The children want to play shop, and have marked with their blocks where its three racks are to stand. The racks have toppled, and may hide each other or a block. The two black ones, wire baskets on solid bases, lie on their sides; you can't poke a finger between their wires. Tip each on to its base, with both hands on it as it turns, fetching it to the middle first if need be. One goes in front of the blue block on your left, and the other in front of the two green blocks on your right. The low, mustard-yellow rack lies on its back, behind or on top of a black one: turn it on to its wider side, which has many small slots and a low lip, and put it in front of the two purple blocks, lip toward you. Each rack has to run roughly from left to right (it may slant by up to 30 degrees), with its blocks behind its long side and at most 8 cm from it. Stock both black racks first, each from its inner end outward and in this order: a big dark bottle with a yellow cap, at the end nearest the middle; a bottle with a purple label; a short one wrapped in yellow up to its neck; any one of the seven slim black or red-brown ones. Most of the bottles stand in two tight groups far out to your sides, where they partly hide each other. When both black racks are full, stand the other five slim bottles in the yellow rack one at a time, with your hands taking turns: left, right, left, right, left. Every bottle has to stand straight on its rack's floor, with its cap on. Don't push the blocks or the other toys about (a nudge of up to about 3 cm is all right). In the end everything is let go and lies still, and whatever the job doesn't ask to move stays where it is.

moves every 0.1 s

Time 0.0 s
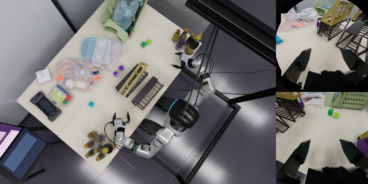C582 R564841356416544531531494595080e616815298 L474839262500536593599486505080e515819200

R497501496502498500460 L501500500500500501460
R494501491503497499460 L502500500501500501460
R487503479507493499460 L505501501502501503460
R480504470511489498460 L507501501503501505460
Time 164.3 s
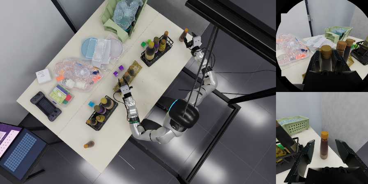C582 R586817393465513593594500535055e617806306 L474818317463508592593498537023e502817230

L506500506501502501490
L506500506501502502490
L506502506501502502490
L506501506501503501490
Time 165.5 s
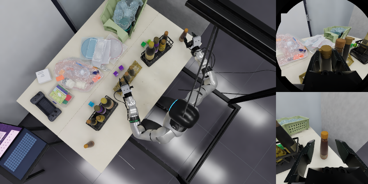C582 R586817393465513593594500535055e616806306 L475820319465507593594499535023e503817231

hold
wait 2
R498501506 L500502500501500501490
R496503512 L500506500
R495506520 L499506500
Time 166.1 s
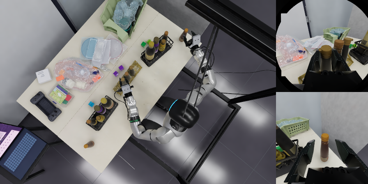C582 R585817396465512593594501535055e614806309 L476819319465505594594500535023e503818231

R495509523 L498507499
R496510521 L498505499499499499519
R498511517499501497500 L499504499499499499519
R499509512499500497500 L500503496499499499516
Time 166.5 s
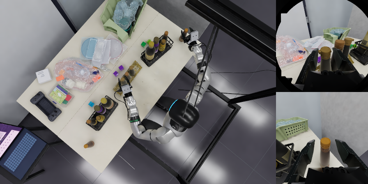C582 R583819403466512593594501534055e608807314 L476819319465504594594500535040e503818231

R499506508 L501502493
R499504504499500498460 L504496486
R498502501500499499460 L505492481
R497501500500499499460 L505489473499498497518
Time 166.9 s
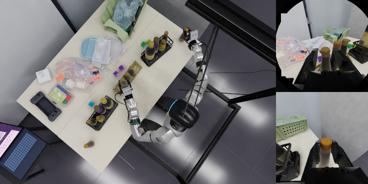C582 R583820405466513593594500534024e606807316 L477816315465504594594501535045e503817226

R498501500500499499476 L504489468500496496518
R498501500500500499476 L500493462501493495510
R498501500500499499476 L496495460502490495500
R498501500 L493497462503489496500
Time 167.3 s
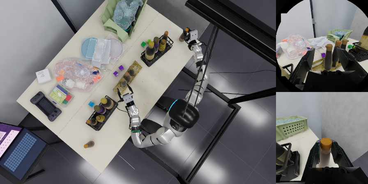C582 R582820405466513593594499535024e606806316 L477813302457503590590497543059e504817216

R498498500 L492498461503489496500
R499496500 L491498460503489495500
R499494500 L490497458504488495500
R499494500 L493498472503492497500
